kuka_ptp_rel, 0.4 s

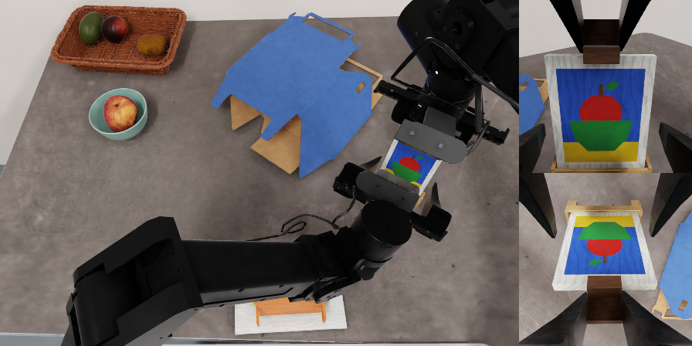R joints 19 102 105 -85 9 -127, 349 -218 205, 16 -11 -98, 56 83 0, 24. L joints -68 123 76 33 -33 -6, 315 -198 139, 81 -54 -24, -56 -83 -1, 87. Camera -1 1 710, 50 5 -87, 0 -100 -5

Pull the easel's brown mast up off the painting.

R: GRIP(12.5)
L: PTP_REL {A1 0.80, A2 2.22, A3 3.08, A4 -0.72, A5 0.79, A6 0.23}
L: GRIP(87.8)
